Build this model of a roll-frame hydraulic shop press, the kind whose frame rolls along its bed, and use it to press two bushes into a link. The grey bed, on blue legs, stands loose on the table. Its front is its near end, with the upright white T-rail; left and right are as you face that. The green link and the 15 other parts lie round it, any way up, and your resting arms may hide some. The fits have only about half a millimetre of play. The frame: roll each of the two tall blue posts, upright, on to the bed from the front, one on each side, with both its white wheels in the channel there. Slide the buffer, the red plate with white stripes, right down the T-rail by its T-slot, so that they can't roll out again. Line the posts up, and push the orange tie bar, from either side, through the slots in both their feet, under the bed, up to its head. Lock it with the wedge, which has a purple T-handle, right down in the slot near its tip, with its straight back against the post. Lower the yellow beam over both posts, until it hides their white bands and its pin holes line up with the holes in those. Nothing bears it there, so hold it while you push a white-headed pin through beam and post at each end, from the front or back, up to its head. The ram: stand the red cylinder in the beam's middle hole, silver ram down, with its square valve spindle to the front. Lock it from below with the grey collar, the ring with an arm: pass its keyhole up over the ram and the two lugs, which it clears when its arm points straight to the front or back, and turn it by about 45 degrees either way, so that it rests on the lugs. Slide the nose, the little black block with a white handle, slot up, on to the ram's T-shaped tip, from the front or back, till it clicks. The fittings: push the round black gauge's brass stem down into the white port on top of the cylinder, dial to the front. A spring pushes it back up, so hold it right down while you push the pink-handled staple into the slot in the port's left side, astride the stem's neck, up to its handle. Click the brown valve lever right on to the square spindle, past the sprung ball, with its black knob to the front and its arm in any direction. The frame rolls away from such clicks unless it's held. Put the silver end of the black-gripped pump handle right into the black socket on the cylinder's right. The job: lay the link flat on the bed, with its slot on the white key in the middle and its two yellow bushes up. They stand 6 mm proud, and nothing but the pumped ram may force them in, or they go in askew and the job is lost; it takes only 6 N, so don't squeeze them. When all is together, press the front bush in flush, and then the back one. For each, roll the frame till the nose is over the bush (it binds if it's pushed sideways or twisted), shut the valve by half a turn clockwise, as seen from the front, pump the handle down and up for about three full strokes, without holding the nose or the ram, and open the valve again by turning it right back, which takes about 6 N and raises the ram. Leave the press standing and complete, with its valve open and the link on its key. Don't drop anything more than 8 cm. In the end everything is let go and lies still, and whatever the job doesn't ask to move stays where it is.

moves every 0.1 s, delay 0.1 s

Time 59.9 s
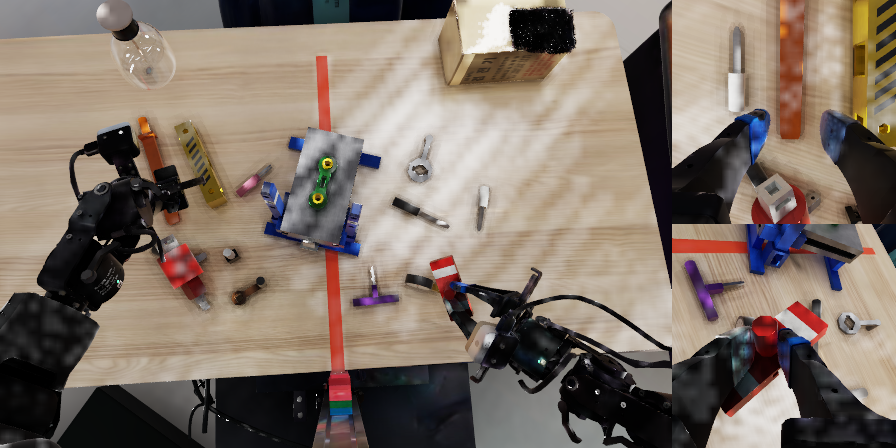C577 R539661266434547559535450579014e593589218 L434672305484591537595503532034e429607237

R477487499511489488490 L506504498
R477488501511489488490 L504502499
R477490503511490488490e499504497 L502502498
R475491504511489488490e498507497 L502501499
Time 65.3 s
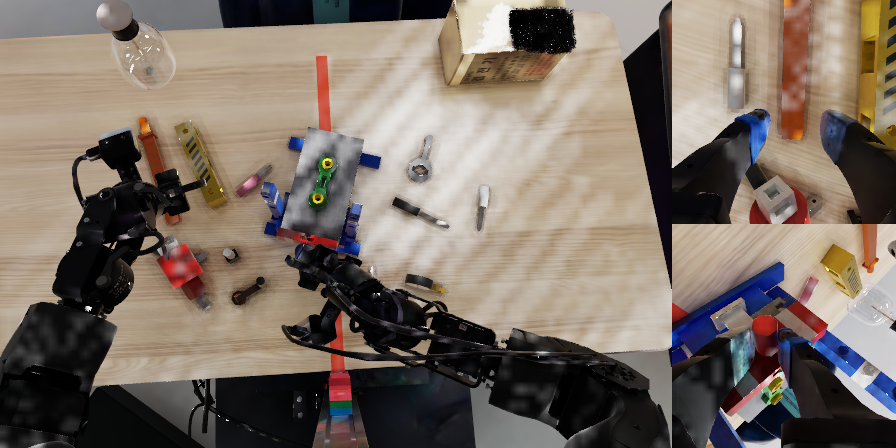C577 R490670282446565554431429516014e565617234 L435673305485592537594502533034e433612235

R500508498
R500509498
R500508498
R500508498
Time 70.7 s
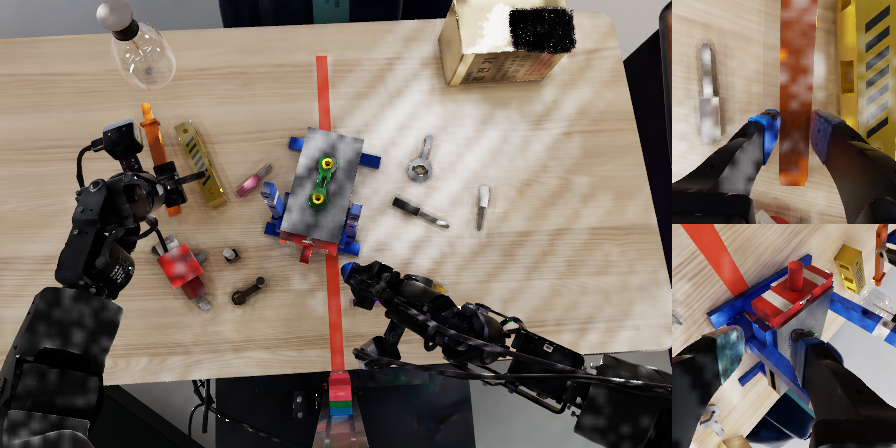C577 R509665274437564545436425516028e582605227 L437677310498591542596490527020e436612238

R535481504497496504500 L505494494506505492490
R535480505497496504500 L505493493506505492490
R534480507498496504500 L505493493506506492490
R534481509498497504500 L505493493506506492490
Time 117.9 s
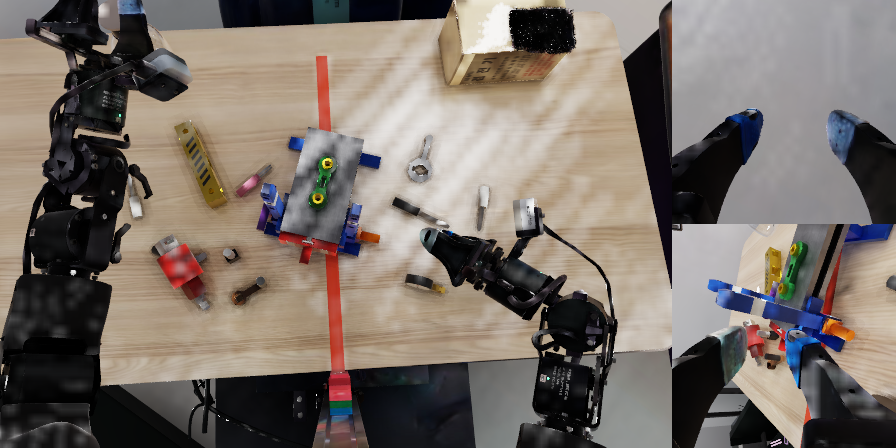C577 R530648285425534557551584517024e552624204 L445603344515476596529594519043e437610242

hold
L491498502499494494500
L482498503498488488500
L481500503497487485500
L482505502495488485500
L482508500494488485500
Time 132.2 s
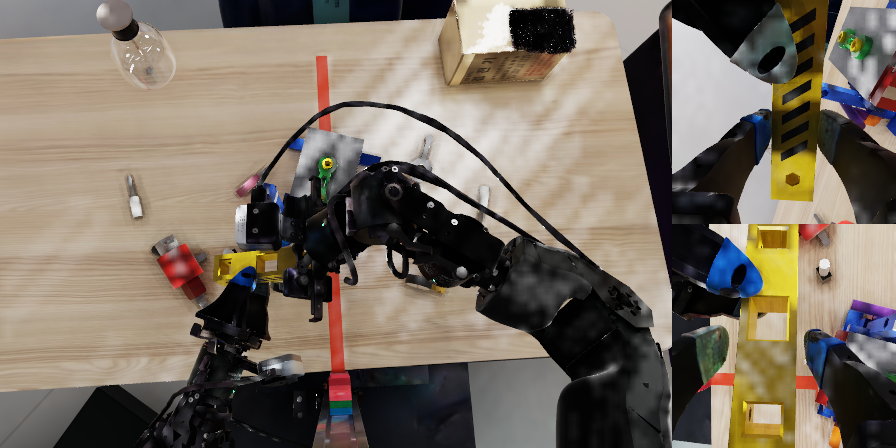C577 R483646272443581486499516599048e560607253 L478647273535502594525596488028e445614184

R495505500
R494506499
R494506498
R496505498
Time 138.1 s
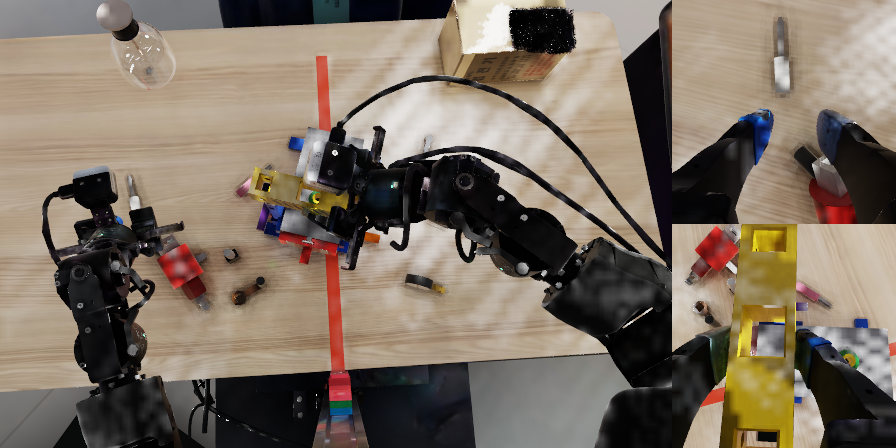C577 R493640293427566519524499597034e573601249 L427669296482583553597506523030e454626217

L493507504498496497500
L494505505498497498500
L494505504498497498500
L494504504498497498500
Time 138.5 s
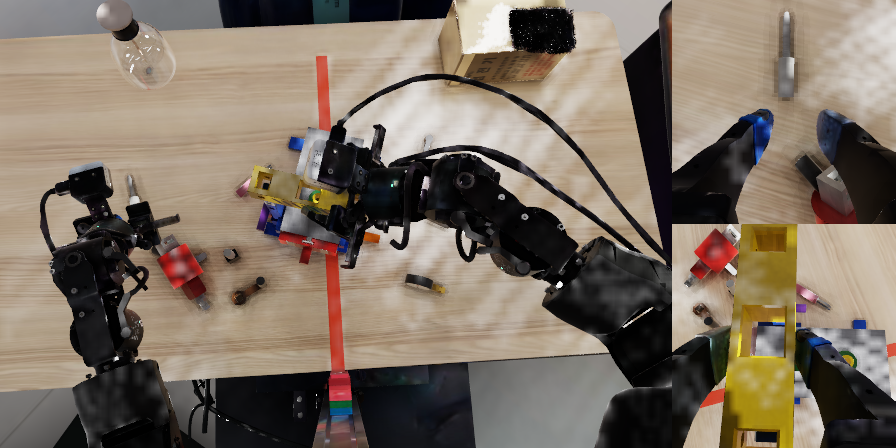C577 R492639293427565519525499597034e573601249 L425673297483585549596503527030e453625221

L494505503498497498500
L495503503
L496500502
L497499501
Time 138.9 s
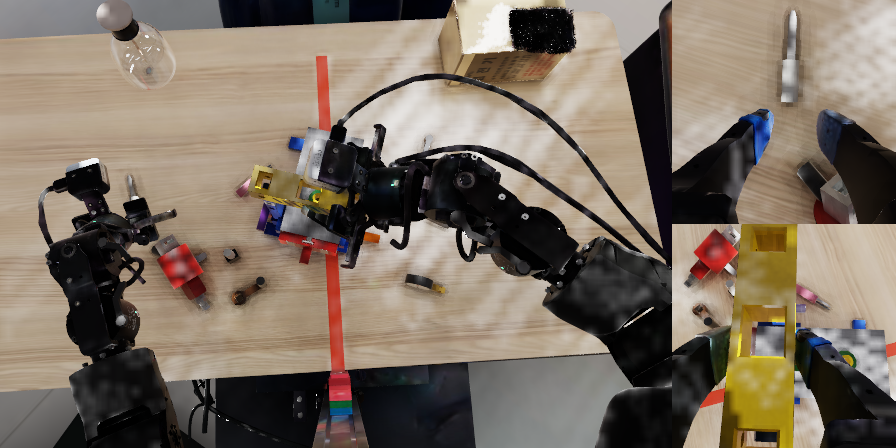C577 R493639294427565519525499597034e573601250 L424674298484587547596501529030e453625224

L498499500
L498499500
L498499500
L498500500
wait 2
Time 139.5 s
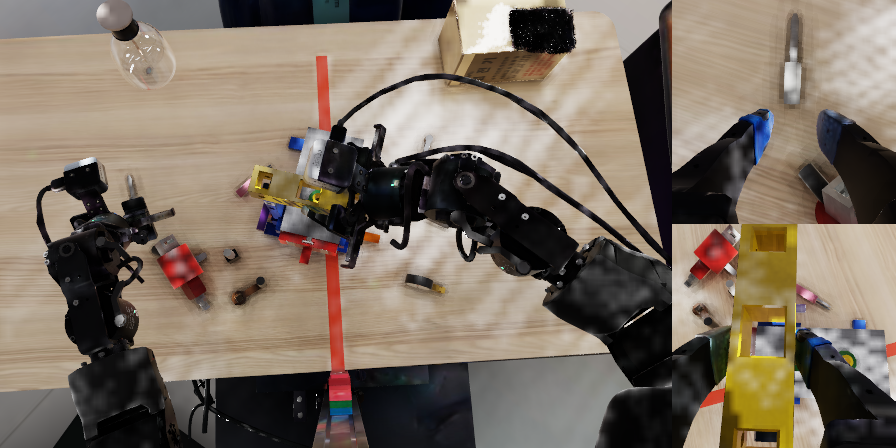C577 R493639294427565519525499597034e573601250 L424674298484587547595501530030e452625224

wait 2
R501501501
R503501502
R502504501499499500490
R500506499
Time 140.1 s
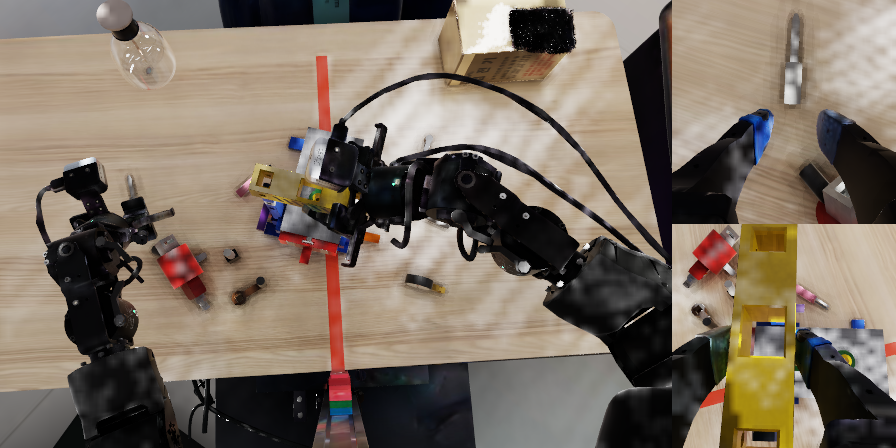C577 R493640294427565519525499597034e573601249 L424674298484587547595501530030e452625224

R499506498
R498505497
R498507497
R499506499
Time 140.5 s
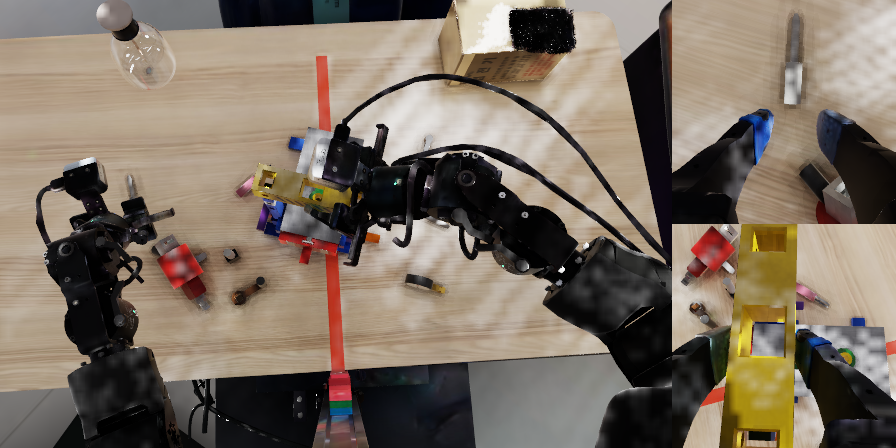C577 R493641294427565519525499597034e573601249 L424674298484587547595501530030e452625224

R499505499
R499505499
R499505498
R499507497
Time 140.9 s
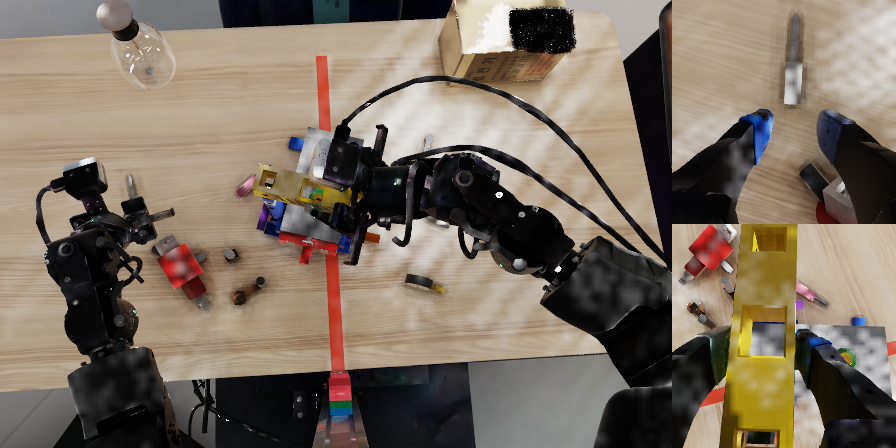C577 R493642295426565519525500597034e572601249 L424674298484587547595501530030e452625224

R499509497
R500511497
R501512497
R499511498
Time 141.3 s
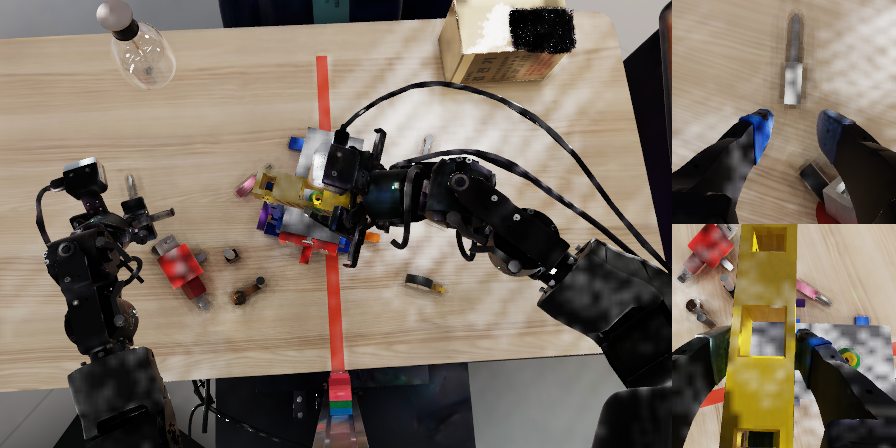C577 R493644294426565519524500597034e572602249 L424674298484587547595501530030e452625224

R499509498
R499509498
R499509498
R499510498
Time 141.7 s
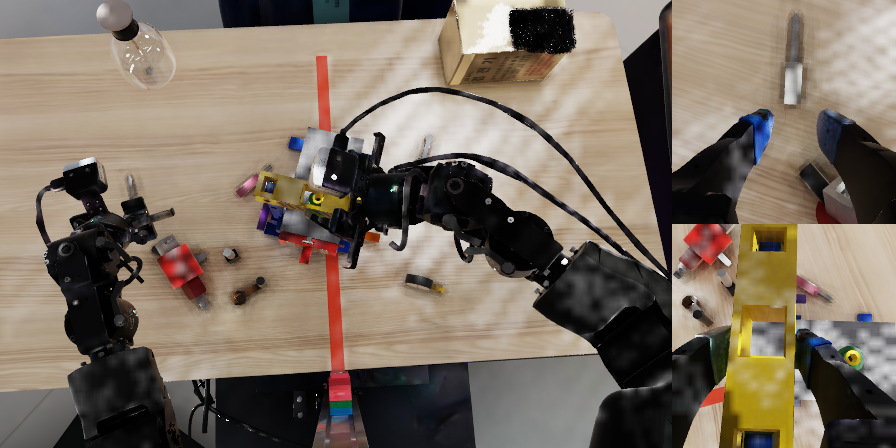C577 R493647294426565519525500597034e571603249 L424674298484587547595501530030e452625224

R500510498
R500510498
R500510498
R499510498
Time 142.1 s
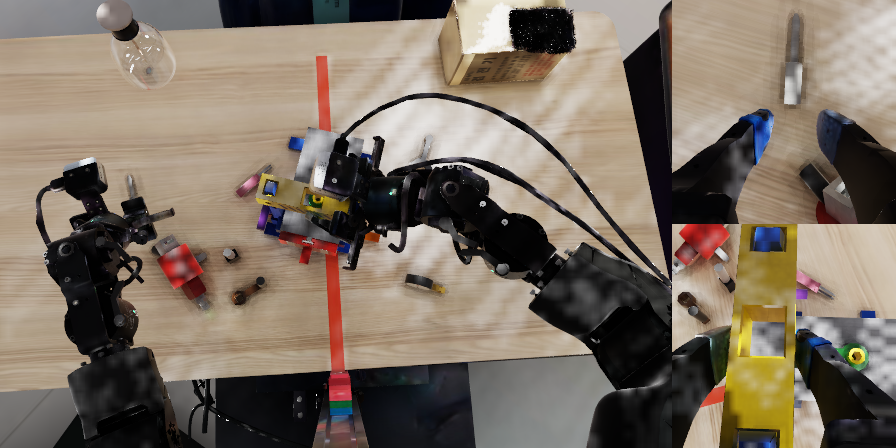C577 R493650294426565519525500597034e570604249 L424674298484587547595501530030e452625224

R499509498
R499509498
R499510498
R499511498
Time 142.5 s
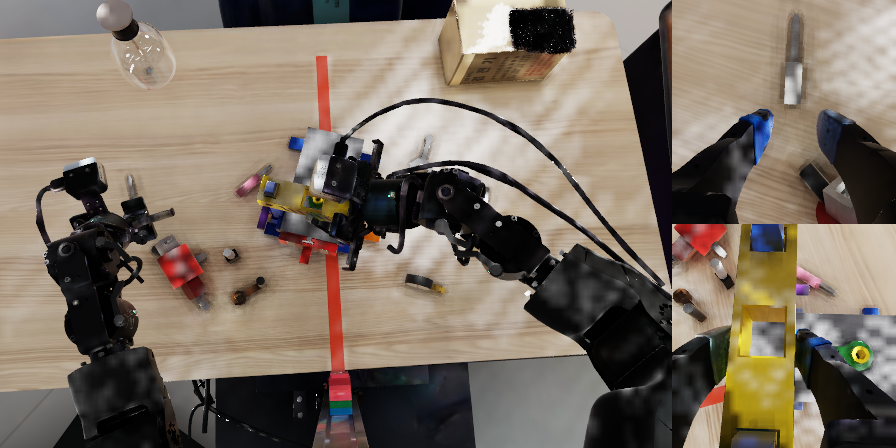C577 R493653294426565519525499597034e570605249 L424674298484587547595501530030e452625224

R499510497
R500506497
R499503497
R499502498
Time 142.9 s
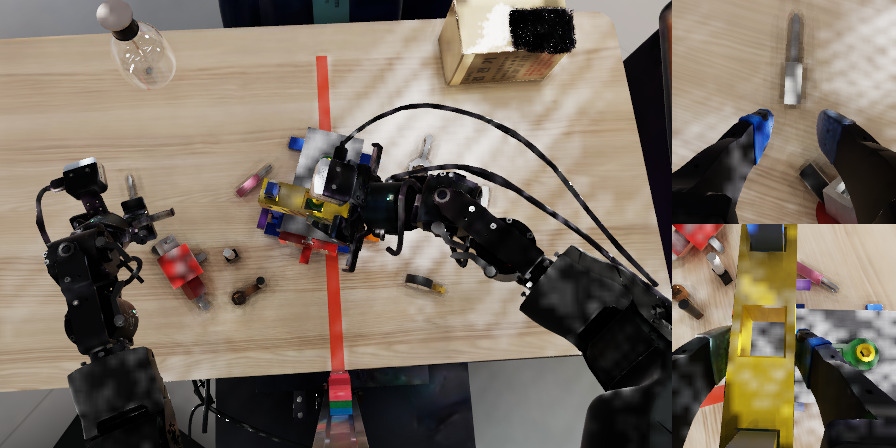C577 R493655294426565519525499597034e569605249 L424674298484587547595501530030e452625224

R499503498
R499502498
R499502498
R499502498
R499501498
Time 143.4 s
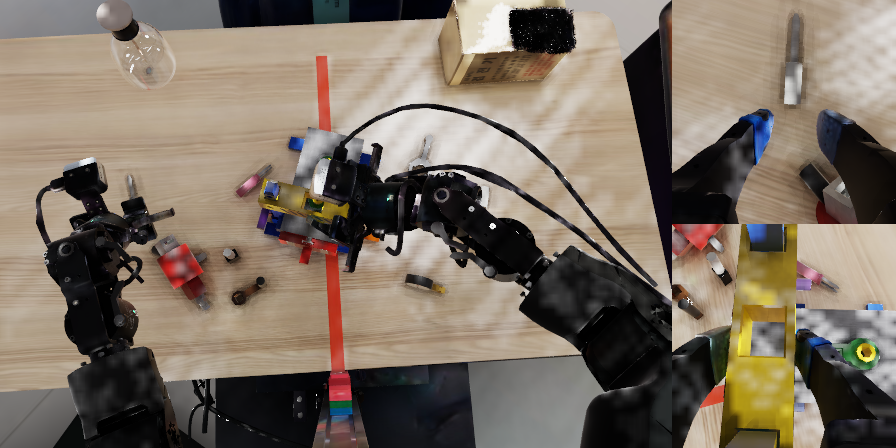C577 R493655294427565519525499597034e569606249 L424674298484587547595501530030e452625224

hold
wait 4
L499508502501500500500
L499515503502501500500
L500517501
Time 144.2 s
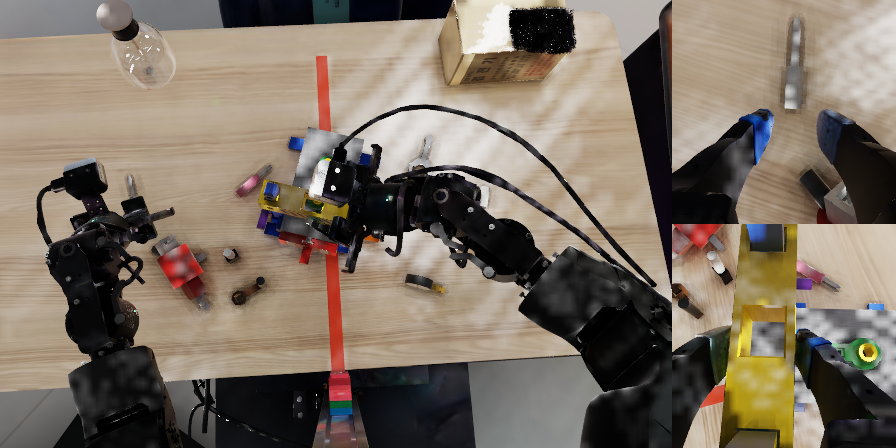C577 R493656294427565519525499597034e569606248 L423677299484586549595501530030e452625225

L500513502
L499510504501501500500
L499508504
L499506502
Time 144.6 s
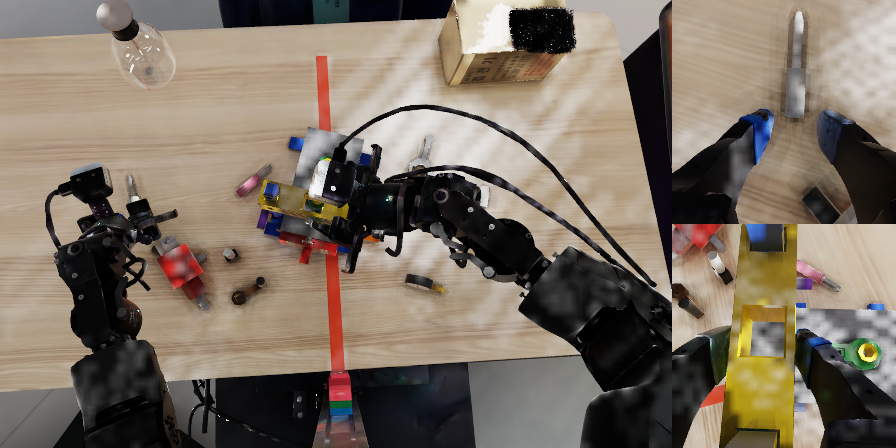C577 R493656294427565519525499597034e569606248 L423681300484585550595500530030e452624226

L500505503
L500506504
L500507504
L500506504
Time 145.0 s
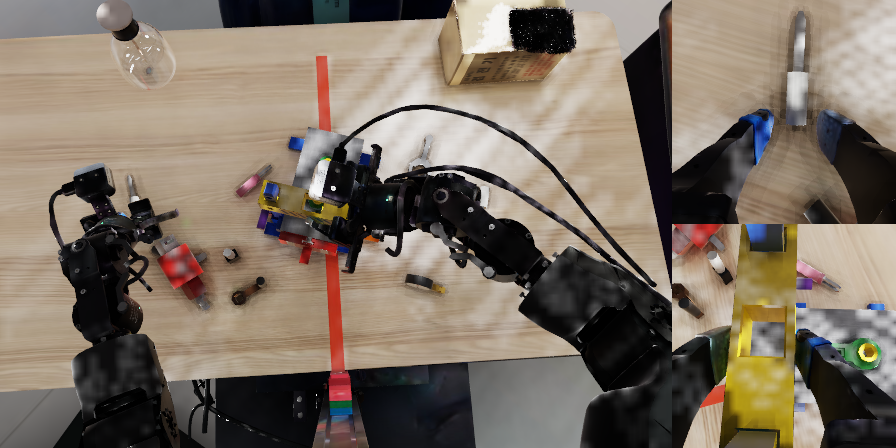C577 R493656294427565519525499597034e569606248 L422684301484585550595500530030e451624228

L500503503
hold
L500500500500501500470
L500500500500501500470
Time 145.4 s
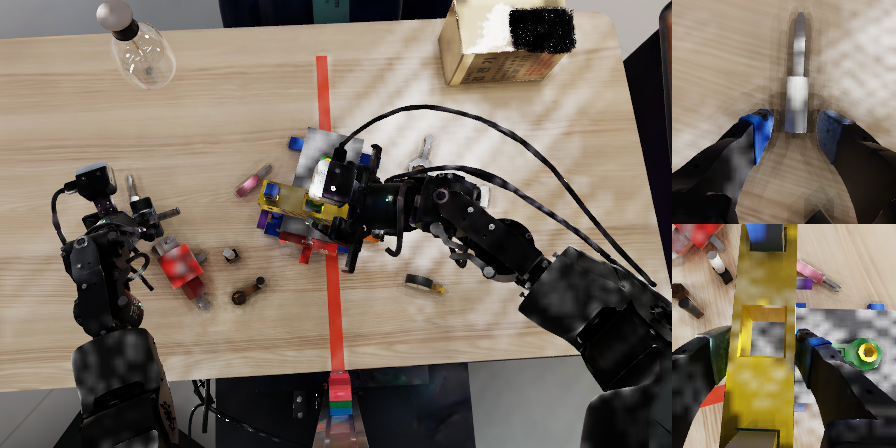C577 R493656294427565519525499597034e569606248 L422685301485585550595500530023e451623229

L500500500500501501484
L500500500500501500487
L501500500500501500487
L500500500500500500487
